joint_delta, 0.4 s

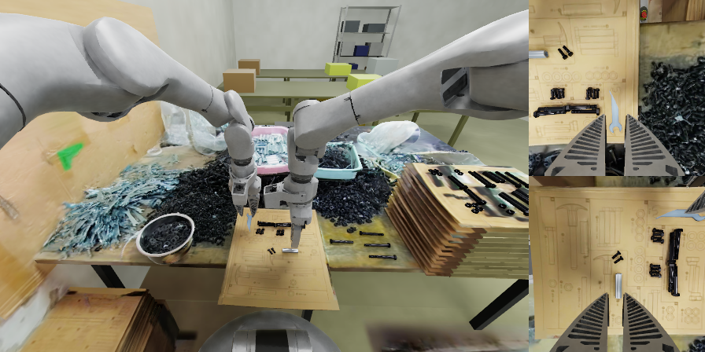R joints 37 -20 -124 -96 67 -56 33, 332 -75 72, -1 -1 -100, 100 -6 -1, 24. L joints -38 3 149 -57 2 -45 -29, 459 81 74, 14 -1 -99, 9 100 0, 32. Base. Camera -116 23 614, 83 -1 -55, -1 -100 0

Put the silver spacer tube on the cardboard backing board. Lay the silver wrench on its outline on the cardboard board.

R519493501491501497508502 L477507499479495502495501
